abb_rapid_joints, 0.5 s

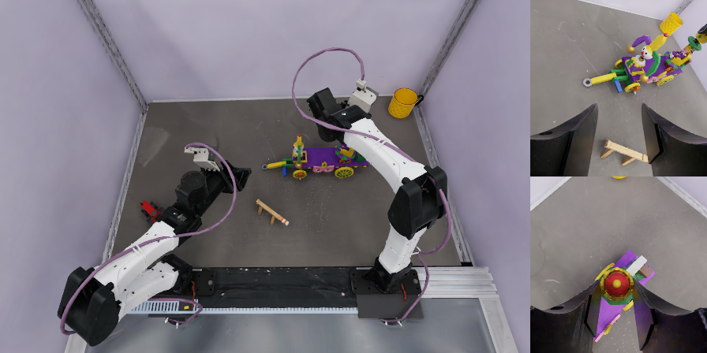R joints 29 102 95 -57 56 60, 411 -226 222, 61 -61 -51, -71 -71 0, 34. L joints -32 52 26 17 -2 -30, 287 117 200, 85 -49 -17, -36 -79 50, 47. Camera -162 12 954, 49 4 -87, 0 -100 -4
T_ROB_R: MoveAbsJ [28.6,102.0,95.2,-56.6,56.2,59.9], vmax, fine, tool0;
T_ROB_R: g_MoveTo 33.6;
T_ROB_L: MoveAbsJ [-31.7,52.0,25.9,16.6,-1.8,-29.9], vmax, fine, tool0;
T_ROB_L: g_MoveTo 47.5;

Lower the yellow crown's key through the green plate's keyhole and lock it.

T_ROB_R: MoveAbsJ [28.7,101.5,94.6,-56.6,56.2,60.1], vmax, fine, tool0;
T_ROB_R: g_MoveTo 0.0;
T_ROB_L: g_MoveTo 48.1;
